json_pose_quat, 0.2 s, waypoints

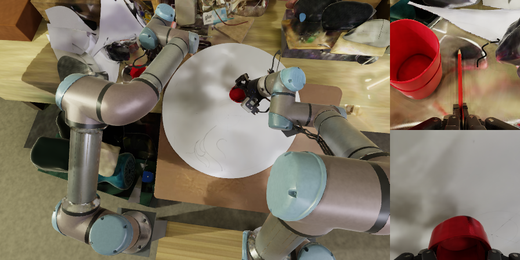R 595 -58 95, 25 50 -83, -73 -47 -50, 54. L 775 387 24, -14 42 -90, 85 52 10, 6. Camera 82 0 982, 35 11 -93, 13 -99 -7
{"right": {"position": [0.595, -0.058, 0.095], "rotation": [0.293, -0.857, 0.425, -0.002], "gripper": 0.054}, "left": {"position": [0.775, 0.387, 0.024], "rotation": [0.167, -0.466, -0.855, -0.152], "gripper": 0.006}}

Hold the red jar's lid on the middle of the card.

{"right": {"rotation": [0.295, -0.855, 0.426, 0.001], "gripper": 0.088}, "left": {"position": [0.776, 0.390, 0.019], "rotation": [0.170, -0.460, -0.859, -0.146], "gripper": 0.000}}
